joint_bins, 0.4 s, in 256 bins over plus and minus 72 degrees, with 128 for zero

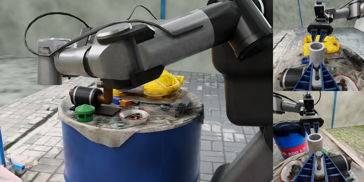R joints -58 -56 48 -68 28 -61 -1, 479 -48 195, 10 97 -21, 99 -10 0, 17. L joints -59 55 -50 -64 -25 -66 4, 470 65 193, 7 -98 -20, -100 -8 0, 16. Camera -121 973 430, 42 -86 -29, -90 -44 0

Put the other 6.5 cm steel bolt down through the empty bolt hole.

129 129 128 129 128 127 127 0 128 127 128 130 128 128 129 0
